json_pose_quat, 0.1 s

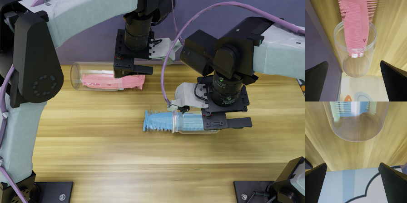R 190 -205 108, 9 -17 -98, 100 1 9, 86. L 347 93 114, 10 16 -98, -99 2 -10, 86. Camera -72 1 572, 53 0 -85, 0 -100 0
{"right": {"position": [0.190, -0.205, 0.108], "rotation": [0.092, 0.703, 0.704, -0.027], "gripper": 0.086}, "left": {"position": [0.347, 0.093, 0.114], "rotation": [0.093, -0.699, 0.709, 0.020], "gripper": 0.086}}

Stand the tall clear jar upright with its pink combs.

{"right": {"rotation": [0.092, 0.704, 0.704, -0.026], "gripper": 0.087}, "left": {"position": [0.349, 0.098, 0.104], "rotation": [0.092, -0.699, 0.709, 0.021], "gripper": 0.087}}
